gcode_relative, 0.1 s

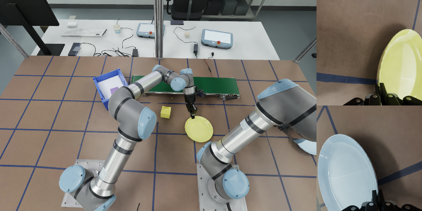R 332 -887 35, -32 -55 -77, 38 67 -64, 5. L 428 -244 33, -61 -22 -76, -72 -26 65, 5. Camera -93 -31 1028, 52 2 -85, 3 -100 -1

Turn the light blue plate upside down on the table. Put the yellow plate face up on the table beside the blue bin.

T1 G91 G1 X0.0 Y0.0 Z4.3 A0.0 B0.0 C0.0 S0.0
T2 G91 G1 X0.1 Y0.1 Z4.4 A0.0 B0.0 C0.0 S0.2
